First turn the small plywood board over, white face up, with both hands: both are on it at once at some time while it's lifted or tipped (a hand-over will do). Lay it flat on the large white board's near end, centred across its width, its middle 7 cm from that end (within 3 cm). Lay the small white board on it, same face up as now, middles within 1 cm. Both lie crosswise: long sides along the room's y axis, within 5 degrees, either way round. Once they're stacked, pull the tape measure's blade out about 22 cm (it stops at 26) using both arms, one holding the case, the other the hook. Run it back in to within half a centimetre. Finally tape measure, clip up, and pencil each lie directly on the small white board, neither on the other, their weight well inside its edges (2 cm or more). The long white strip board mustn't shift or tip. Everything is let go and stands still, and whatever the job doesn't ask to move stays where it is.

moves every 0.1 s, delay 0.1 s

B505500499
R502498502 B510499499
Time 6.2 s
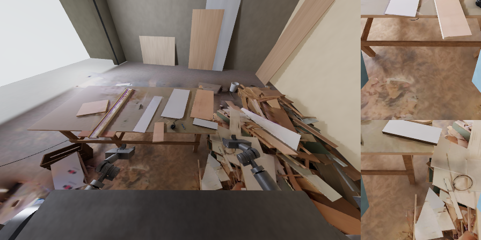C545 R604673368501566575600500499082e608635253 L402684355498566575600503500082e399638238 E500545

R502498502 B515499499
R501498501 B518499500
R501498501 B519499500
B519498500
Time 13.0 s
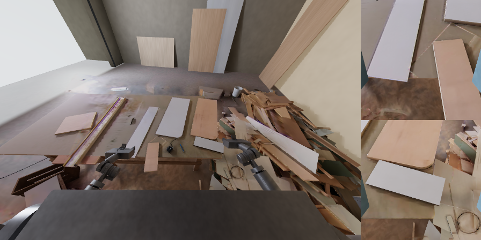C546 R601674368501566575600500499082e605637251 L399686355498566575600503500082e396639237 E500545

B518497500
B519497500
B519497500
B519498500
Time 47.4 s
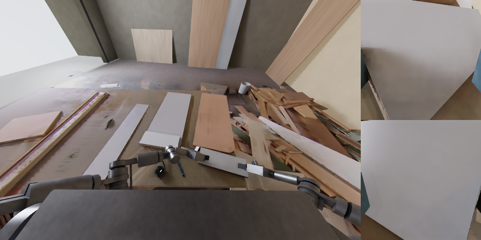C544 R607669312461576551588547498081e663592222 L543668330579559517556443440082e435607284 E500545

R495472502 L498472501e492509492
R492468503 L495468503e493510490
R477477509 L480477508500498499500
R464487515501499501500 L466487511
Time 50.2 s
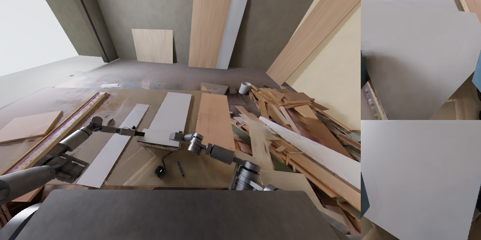C544 R490660358455576547588547509081e573606285 L425658367576558529564442449083e369600285 E500545

R498502500 L502503500
R498500500e502496503 L502501499
R498499499e503496503 L502500499
R499498500
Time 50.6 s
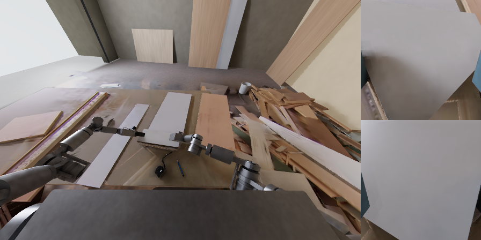C544 R491661358455576547588546509081e574606286 L425658367576558529563442449083e370600286 E500545

R498499500
R498499500
R498499500
R497499500
R498500500
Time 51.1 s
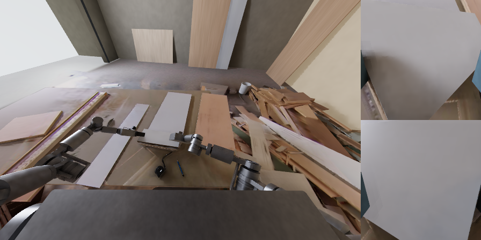C544 R491661358455576547588546509081e574606286 L425658367576558529563442449083e370600286 E500545

R498501499 L502501500
R498503499 L501503499
R498505500e504497505 L502505499
R499504499e506496506 L501505500
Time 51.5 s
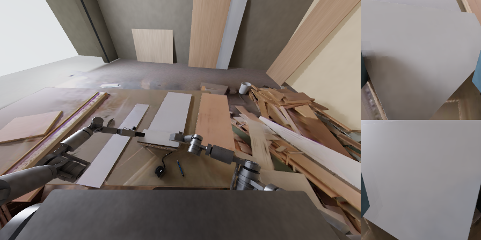C544 R490662358455576547588547509081e574606286 L424660367576558529564442449083e370600286 E500545

R502503500 L499503500
R505502499 L496503501
R507502498 L493503501
R510494498 L493493503498499502500
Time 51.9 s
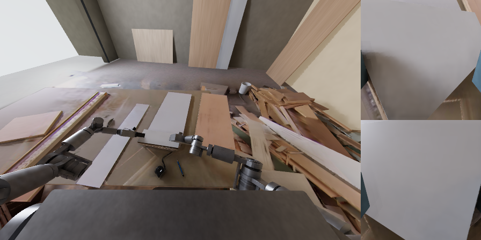C544 R490662357453575547587548511081e578605288 L424661367577557528562441448082e370599287 E500545

R512485498e520497509 L492485505496498505500
R511476499e519492512 L495475506493497508500
R511468500 L499469506491496511500
R508476500 L500476505494498508500
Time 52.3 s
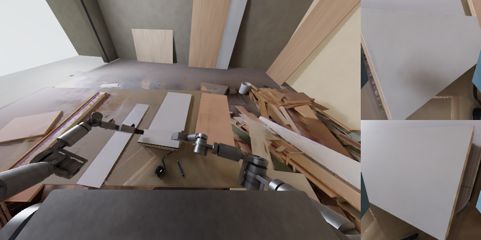C544 R495652356453575547587548511081e583604291 L423651369569568524571443459082e367595289 E500545

R503485500 L500485503497499505500
R501493500 L500493502
hold
hold
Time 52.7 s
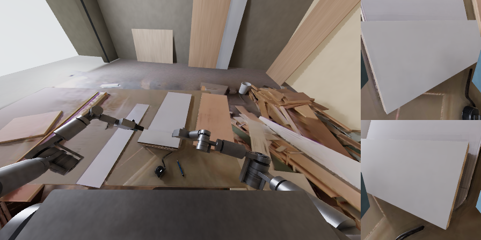C544 R496648356453574547587548511081e585602292 L423646370566572523574445461082e366591291 E500545

hold
R500497500 L504502494499499501500
R500493500 L508503487499499502500
R503489494503498500500 L515507473499498505500
R505486488506496500500 L523509462498496508500
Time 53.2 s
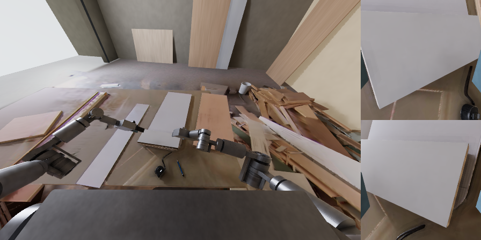C544 R497644355452573548587548513081e589603291 L426647364562575524577448464082e363593287 E500545

R512492474513491501486 L529511452498496509500
R518497461520485501486 L532512447498495510500
R522501456522484500483 L531512446497495510500
R522501455522485500487 L534512444497496510500
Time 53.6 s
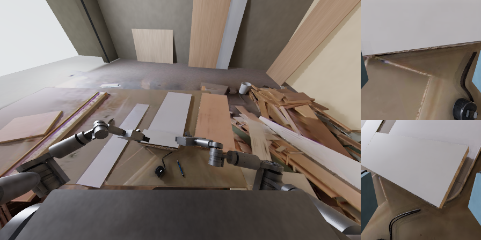C544 R503640341441558557581542542061e604612281 L438652343546585526588460473082e363602280 E500545

R522502455521485500483 L534512445497495510500e537539488
R523505454521485500487 L535512445497495509500e549544485
R522503454522485500483e542513441 L537510446497495508500
R523503456522485500487 L535512444496496509500
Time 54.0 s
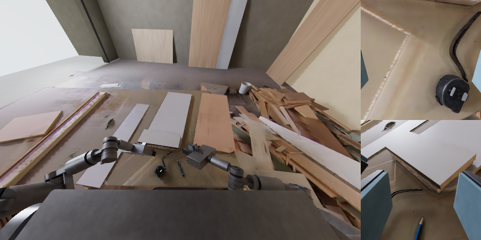C544 R511639321426536557566522572038e623619260 L452658320529592525595474483082e380616274 E500545

R520503460519486500486 L529508457498497507500e556530478
R518502465517488499490 L523506466498497506500e558531464
R512503474511492500493 L516505478498498502500
R509502485506496500495 L509501490499499500500
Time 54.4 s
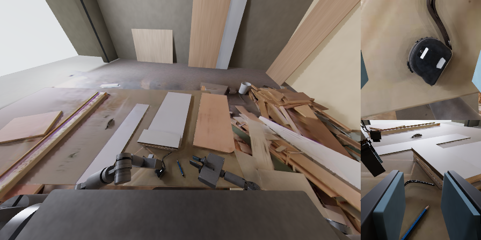C544 R518639306416522550551503586024e633621239 L463660304521595523597482487082e399626266 E500545

R505501495 L502501496e511506489
Le509505490
hold
hold
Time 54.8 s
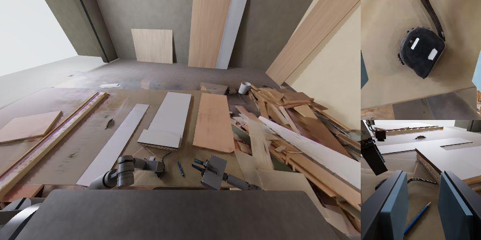C544 R519639305415520549550500587022e633622234 L463660304520595524598483488082e403628263 E500545

hold
L500502501501503501500
L501503501501506502500
L502506501501511503500e508503494
L503508502502515504500e510504492
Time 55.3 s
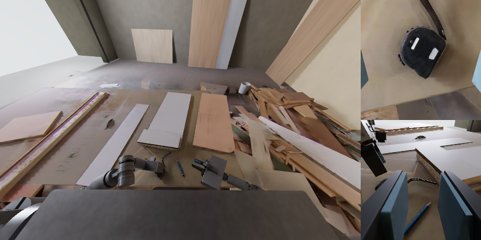C544 R519639305415520549550500587022e633622234 L463662304518596523596488475082e403627264 E500545

L505511501502518506500
L505513502503522507500
L505514503503522507500e504500501
L502515503503521507500e507503495
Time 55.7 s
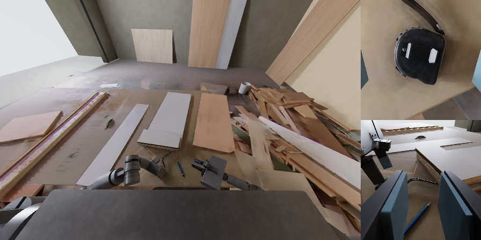C544 R519639305415520549550500587022e633622234 L465667306516596522585497448082e404627264 E500545

L502518501501511503493
L501521501500502501493
L500521500500500501476e507508480
L499520499500500500478e511510475
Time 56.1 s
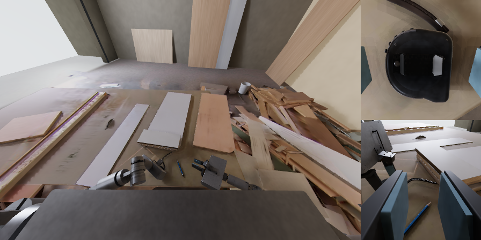C544 R519639305415520549550500587022e633622234 L466675306515597522580501439064e405629261 E500545

L501512498499500499460
L501503499499500500460
L500501500500500500460e512504488
L500501500500500500460e514505484
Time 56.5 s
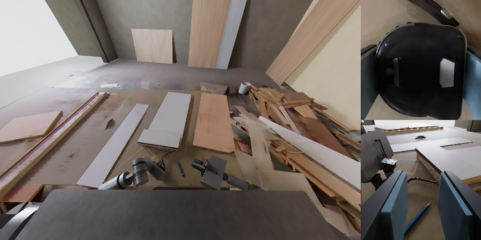C544 R519639305415520549550500587022e633622234 L466678306516596521579500439054e408631255 E500545

L501501499500499500460
hold
hold
hold
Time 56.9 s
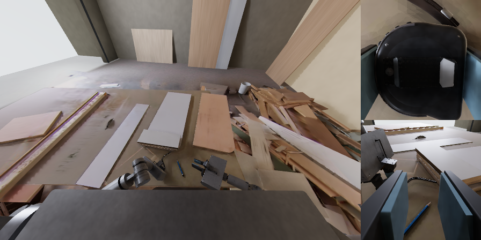C544 R519639305415520549550500587022e633622234 L466678306516596521580500440054e411631253 E500545

hold
L500496500
L500491500
L500482501
L500475501e516498502
L499477506499492499490e522497501
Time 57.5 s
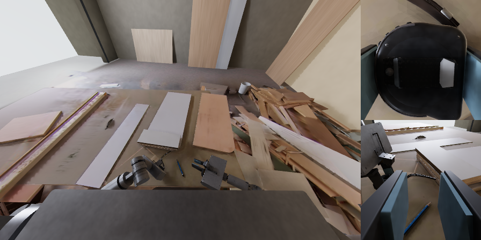C544 R519639305415520549550500587022e633622234 L466671306515597521579501439054e414631254 E500545

L499480511498484499490
L498484514497477499490
R500501500 L497488515496472499490
R498502501 L497491516496472499490
